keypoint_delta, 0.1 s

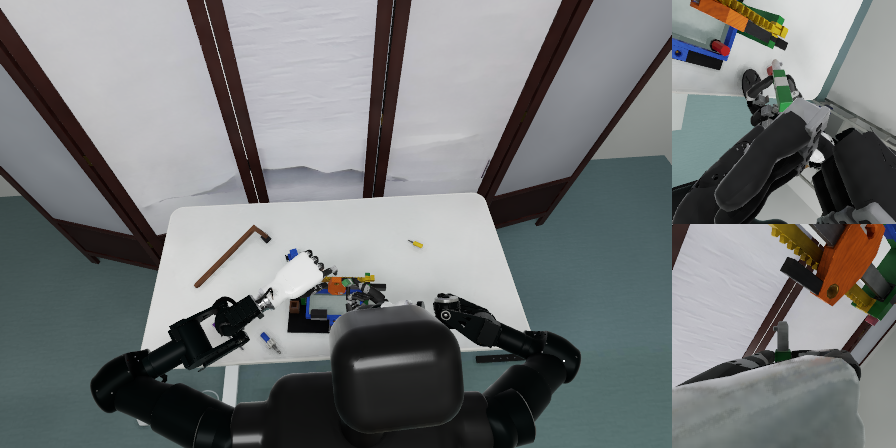R 32 960 476, -48 4 88, -74 52 -42, 13, tips -18 143 184, -14 176 188, -25 143 149, -46 148 144, -68 151 138. L -21 886 449, 70 70 11, 62 -68 40, 31, tips 44 116 189, 44 186 194, 49 130 148, 69 134 140, 89 138 129. Camera 1182, -1 82 57, 100 1 0

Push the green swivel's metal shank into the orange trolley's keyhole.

R499500500490506494509493504t500500500 L502504505499502495505496498t500500500i500500500m500500500
